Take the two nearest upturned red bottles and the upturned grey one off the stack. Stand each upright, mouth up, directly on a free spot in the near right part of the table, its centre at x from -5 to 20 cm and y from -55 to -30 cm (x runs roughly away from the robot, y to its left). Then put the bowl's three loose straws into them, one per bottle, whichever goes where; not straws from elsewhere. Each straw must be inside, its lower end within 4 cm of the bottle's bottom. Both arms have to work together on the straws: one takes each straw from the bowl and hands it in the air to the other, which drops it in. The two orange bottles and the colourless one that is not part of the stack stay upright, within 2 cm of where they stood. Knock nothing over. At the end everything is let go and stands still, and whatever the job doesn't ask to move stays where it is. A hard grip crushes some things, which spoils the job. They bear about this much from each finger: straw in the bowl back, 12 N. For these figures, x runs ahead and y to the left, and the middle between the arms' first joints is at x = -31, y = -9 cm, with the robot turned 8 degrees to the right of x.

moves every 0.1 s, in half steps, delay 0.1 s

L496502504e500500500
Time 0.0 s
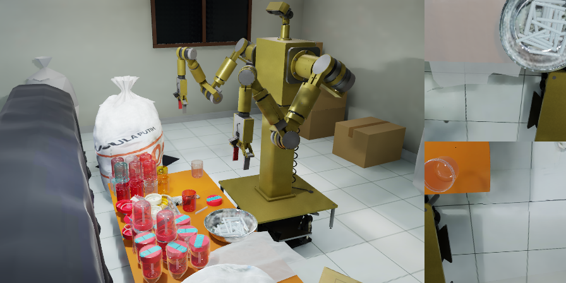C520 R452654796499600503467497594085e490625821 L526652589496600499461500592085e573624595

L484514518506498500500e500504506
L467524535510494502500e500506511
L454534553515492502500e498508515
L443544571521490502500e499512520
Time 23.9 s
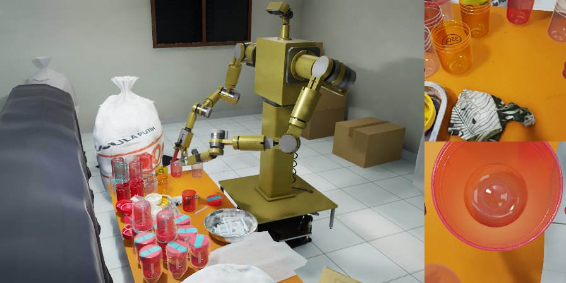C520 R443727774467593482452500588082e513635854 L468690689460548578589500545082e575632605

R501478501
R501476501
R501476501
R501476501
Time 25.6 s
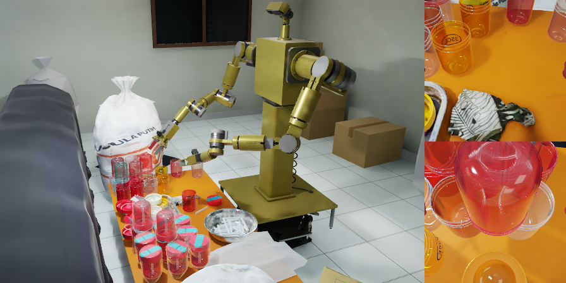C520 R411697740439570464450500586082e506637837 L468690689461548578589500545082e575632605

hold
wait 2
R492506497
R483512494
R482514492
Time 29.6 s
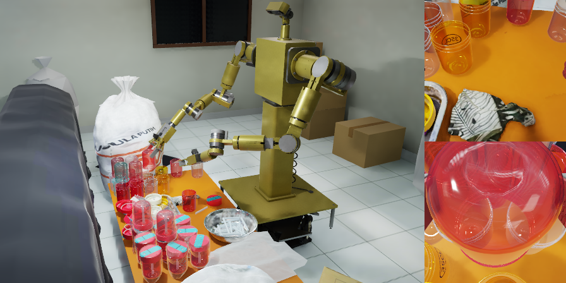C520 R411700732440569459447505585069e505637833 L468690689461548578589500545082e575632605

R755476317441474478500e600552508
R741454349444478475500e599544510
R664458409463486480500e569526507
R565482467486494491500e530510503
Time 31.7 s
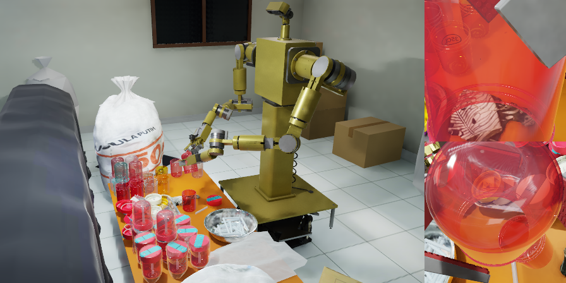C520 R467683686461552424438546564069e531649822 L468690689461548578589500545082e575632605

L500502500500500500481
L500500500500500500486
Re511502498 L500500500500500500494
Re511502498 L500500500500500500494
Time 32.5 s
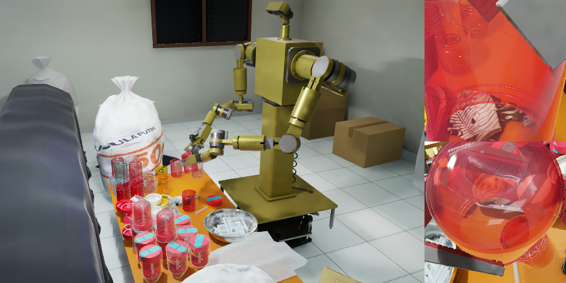C520 R468683686461552424439547564074e532650822 L468690689461548578589499545069e575632605

R508490517
R509488519e524504508
R509488519e528506507
R511488517
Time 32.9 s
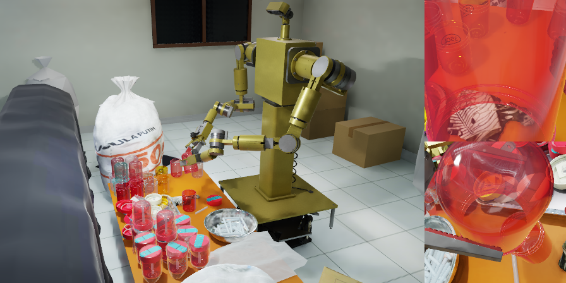C520 R469681689462552424438547563082e534650824 L468690689461548578589499545069e575632605

R509490516
R505494512
R504494510
R504492513
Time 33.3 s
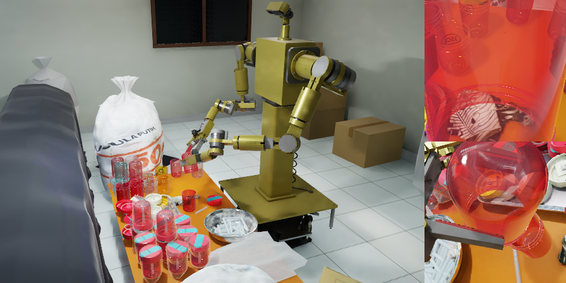C520 R471678692462552424439548563082e536650826 L468690689461548578589499545069e575632605

R504492513
R504494507
R503494506e517502498
R501494507e517502498
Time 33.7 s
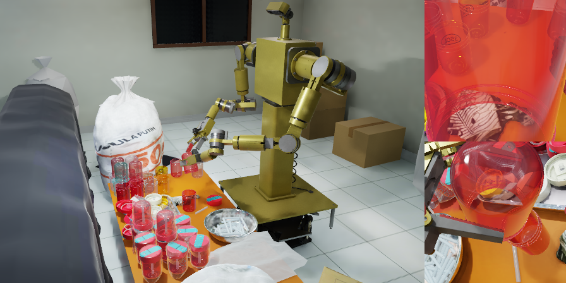C520 R472677694462552424439547563082e537650828 L468690689461548578589499545069e575632605

R501492507
R501494507
R501496507
R498496504503498497500 L501500501517478465500
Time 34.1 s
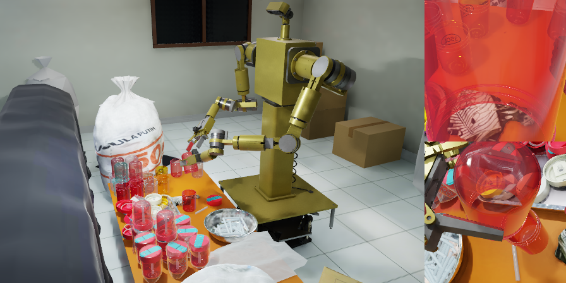C520 R472675695461552424439547563082e538650828 L468690689461548578589499545069e575632605

R499498501507494493500 L500500500536456429500
R494494500509494492500 L500500500540452422500
R493494498507494493500 L500500500539452424500
R494494497507494493500 L500500500539452421500
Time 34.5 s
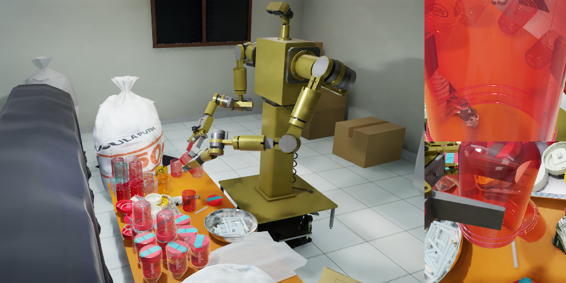C520 R472676696467558426440548564082e531649827 L468690689461548578559447562069e575632605

R496496498509492492500 L500500500539452421500
R494492497507492493500 L499500501540450422500
R493494498507494493500e473490476 L500500500540450422500
R496494498507494493500e476490474 L501500499539452424500
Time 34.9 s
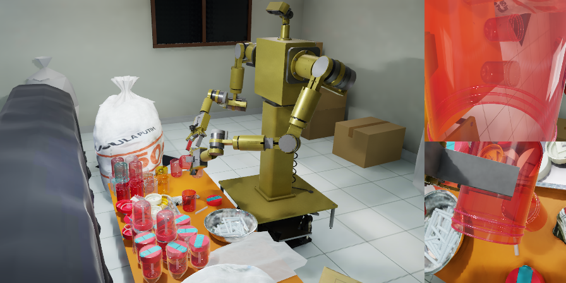C520 R472675695475564428439547564082e521646824 L468690689460548578490413549069e575632605

R497492497506494492500 L500500500539452424500
R496494498504496496500 L501500501522474456500e501504510
R494494497504496496500 L501502501522474456500e501504510
R499498499507494493500 L499500501536456429500
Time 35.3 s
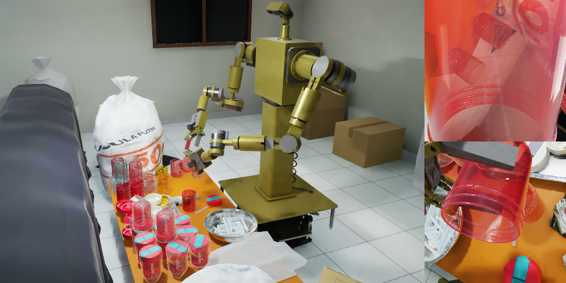C520 R471674695480569430439547564082e516644821 L468691688460549578440422518069e576632605

R496494498507492493500 L500500500540452422500
R497494497507492493500 L500500500540452422500
R496494496509494492500 L500500500539452421500
R496494496507492490500 L500500500539452421500
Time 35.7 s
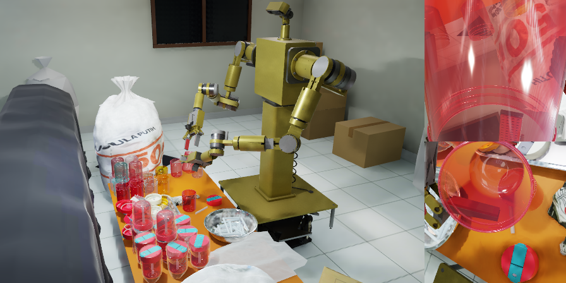C520 R471674696488574434439547564082e509640818 L468691688461548578409471472069e576632605

R497494497503494494500 L500500500522472458500
R497494497 L500500500505494493500
R503498497
hold
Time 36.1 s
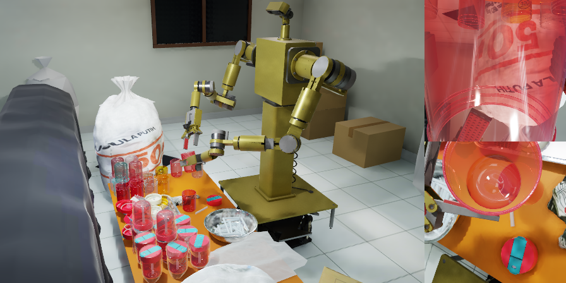C520 R470674695492577436439547564082e504637815 L468690689460548578411500454069e576632605

hold
R500504492
R498512483
R498516483
R499516484
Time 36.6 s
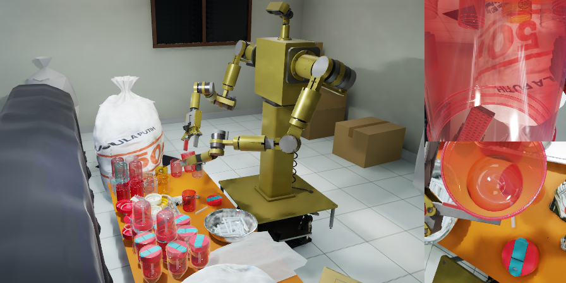C520 R470676694492577436439547564082e505637814 L468690689460548578411500455069e576632605

R498516483
R498516483
R499516484
R501516483
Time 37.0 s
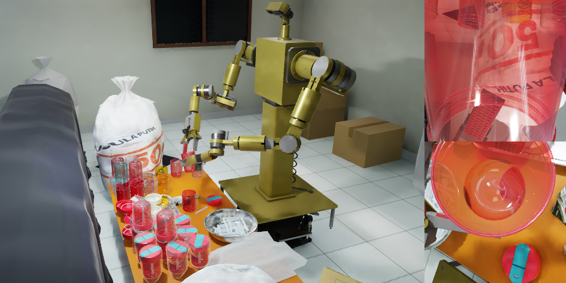C520 R469679690492577436439547564082e505637812 L468690689460548578411500455069e576632605

R501518483
R499518484
R501518486
R501516486
